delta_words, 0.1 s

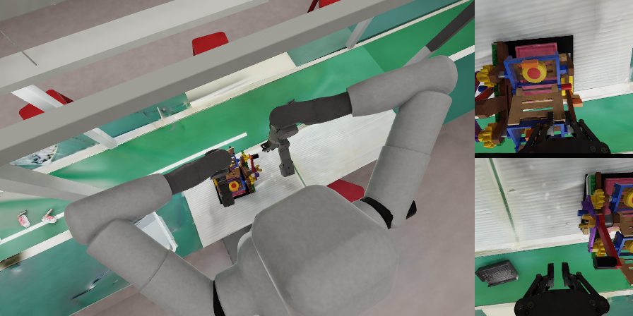R 134 795 281, -1 100 4, -94 0 -33, 13. L -66 863 187, -2 100 6, -95 1 -32, 18. Camera 1014, 0 96 29, 100 0 0

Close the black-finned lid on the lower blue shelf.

L right 0 tipaway 0 close 3
